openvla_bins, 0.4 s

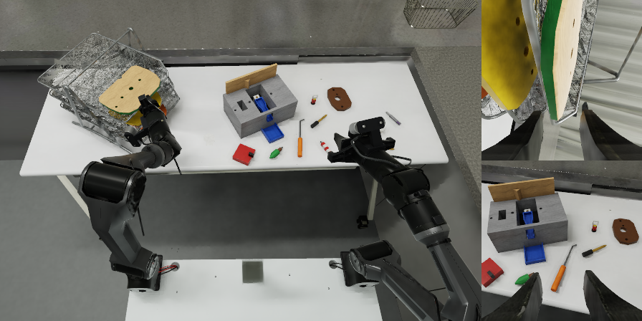R 259 -61 732, -23 -51 83, 97 -23 13, 33. L -279 -174 903, -39 -70 60, -21 -57 -79, 32. Camera 895, 1 -49 -87

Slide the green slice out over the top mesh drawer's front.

128 128 128 128 128 128 87 128 128 128 128 128 128 82
